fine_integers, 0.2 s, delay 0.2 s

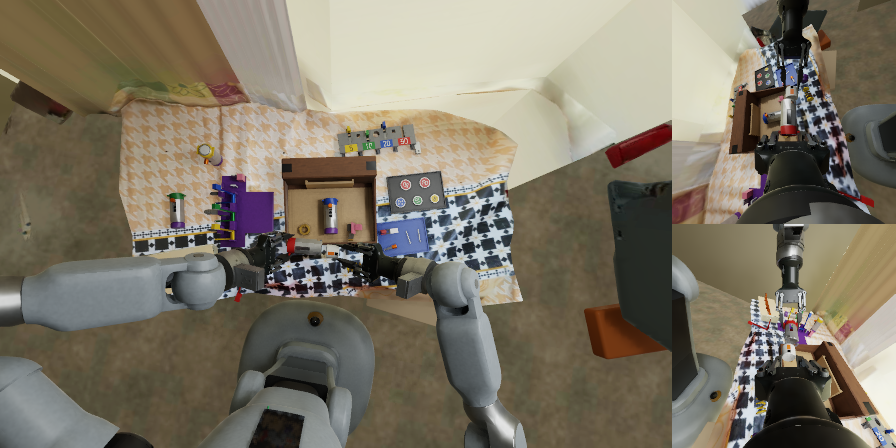R 394 -41 145, 11 84 -54, 94 9 34, 32. L 392 78 146, 35 -43 -83, -93 -10 -34, 46. Camera 364 -40 1082, 10 2 -99, 18 -98 0
39357,-4058,14539,-14452,-19218,-11471,3187,39163,7804,14554,21014,-20636,8919,4594

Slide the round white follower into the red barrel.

39949,-3702,15079,-14450,-19241,-11478,0,39172,7815,14545,21017,-20636,8916,0
